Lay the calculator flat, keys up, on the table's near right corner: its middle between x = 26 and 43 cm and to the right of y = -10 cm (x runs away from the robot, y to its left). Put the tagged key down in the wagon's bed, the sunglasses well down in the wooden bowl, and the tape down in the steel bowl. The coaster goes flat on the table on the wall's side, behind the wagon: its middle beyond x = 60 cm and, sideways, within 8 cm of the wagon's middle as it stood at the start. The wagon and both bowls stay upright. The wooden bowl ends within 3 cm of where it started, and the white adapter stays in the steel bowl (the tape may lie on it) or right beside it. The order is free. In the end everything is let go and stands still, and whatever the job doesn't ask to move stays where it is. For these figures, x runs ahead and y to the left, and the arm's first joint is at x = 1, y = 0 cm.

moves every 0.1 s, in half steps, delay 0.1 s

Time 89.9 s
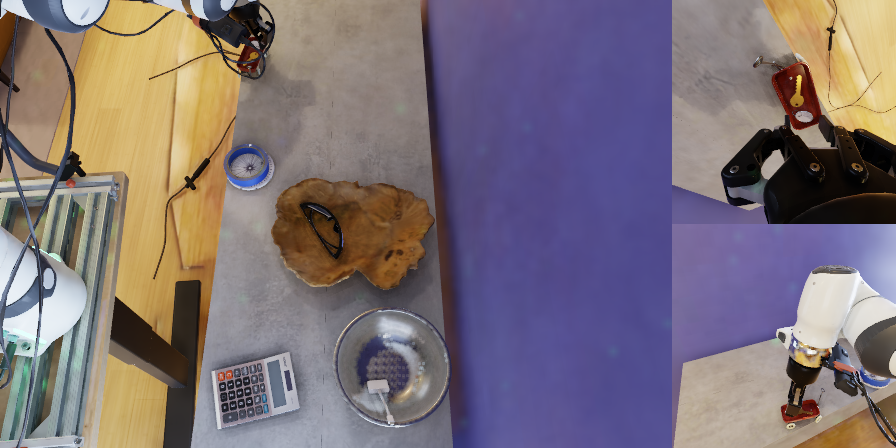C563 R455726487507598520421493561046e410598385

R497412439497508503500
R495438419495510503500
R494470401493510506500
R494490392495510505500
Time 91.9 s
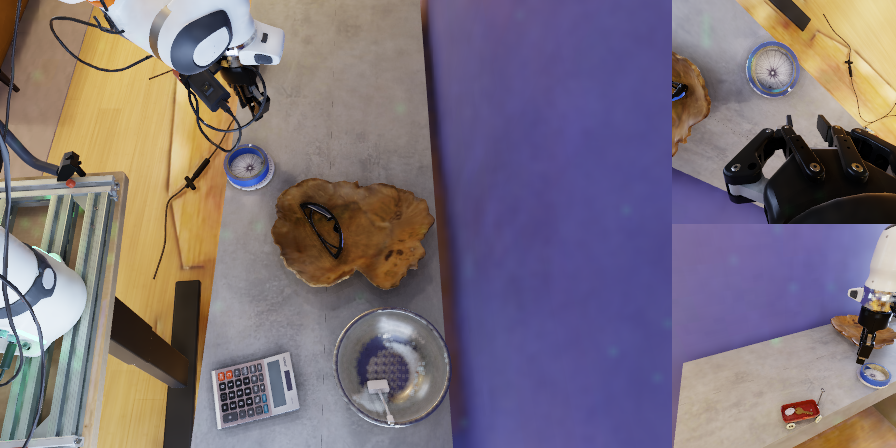C563 R458714421502600503439499579041e402569355

R503492404502506501500
R502494407502506501500
R501494413502504500500
R503494435
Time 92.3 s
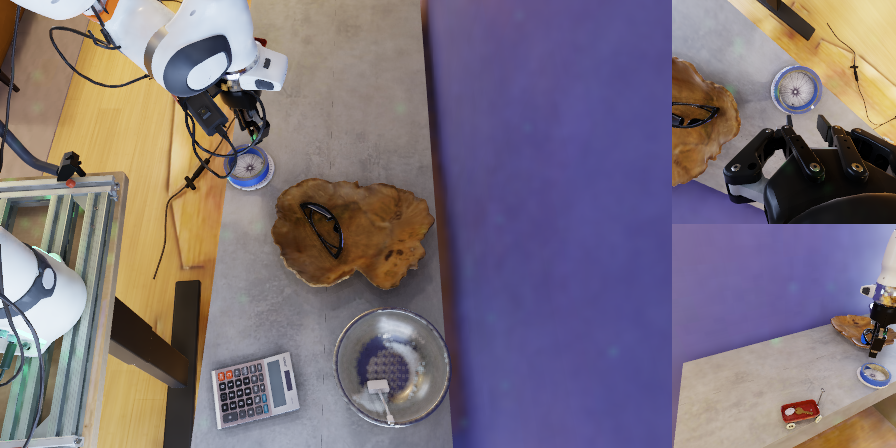C563 R459714406500600500443500582041e400566349

R502506456503500497500
R504518472503500497500
R503526481
R507530486
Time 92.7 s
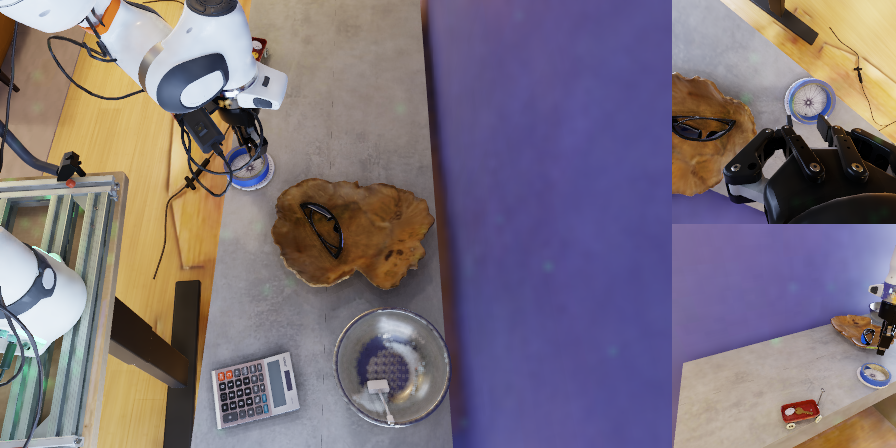C563 R458715398499600499445500584041e399565347

R510530489503498497500
R513530493
R513530495502498500500
R515530494
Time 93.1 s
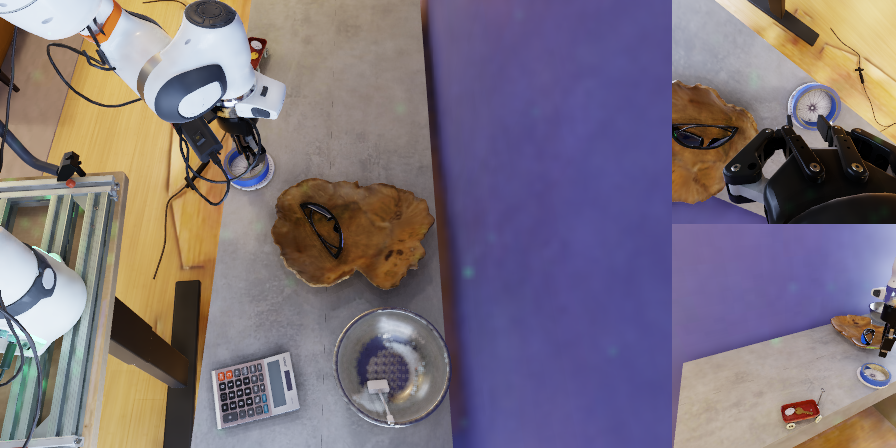C563 R458717396499600499446500584041e400565347

R516530496
R516526498
R515522502
R516516504503496497500
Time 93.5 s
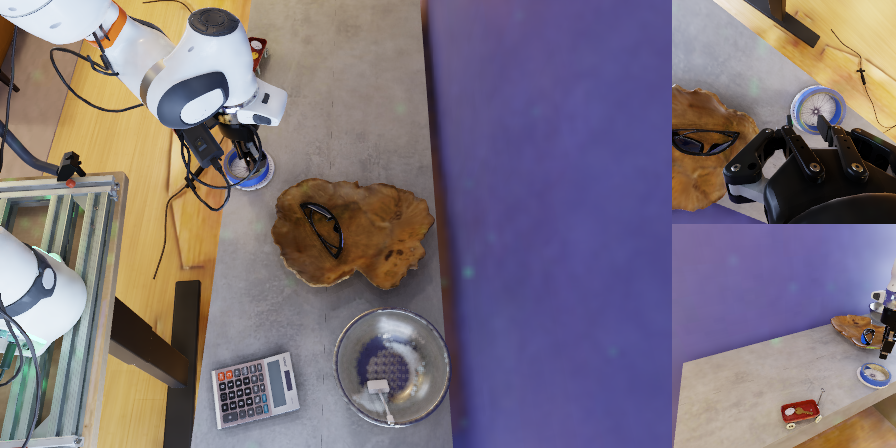C563 R457720394498600498447500585041e402566348

R516512506503496497500
R516510506503496497500
R516510506503496497500
R516510506503496497500
R516510506503496497500
